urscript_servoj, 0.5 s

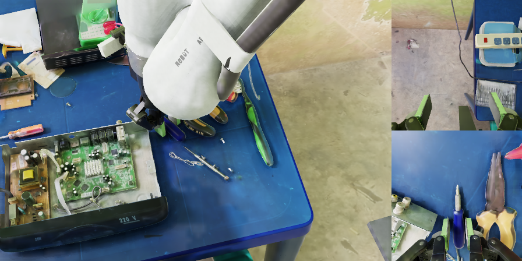R joints 41 21 4 -138 -3 159 22, 344 -120 18, 1 1 -100, 45 -89 0, 27. L joints 5 -62 7 -160 1 125 9, 350 530 400, 47 -2 -88, 0 -100 3, 87. Camera -109 -53 709, 52 -14 -85, -27 -96 -1
servoj([0.7213, 0.3725, 0.0707, -2.4065, -0.0587, 2.7738, 0.3892]) # right
rq_move(176) # right
servoj([0.0804, -1.0838, 0.1172, -2.7928, 0.0100, 2.1851, 0.1629]) # left
rq_move(1) # left

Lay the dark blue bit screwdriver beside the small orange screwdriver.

servoj([0.7267, 0.3652, 0.0668, -2.4127, -0.0708, 2.7668, 0.4024]) # right
rq_move(254) # right
rq_move(0) # left
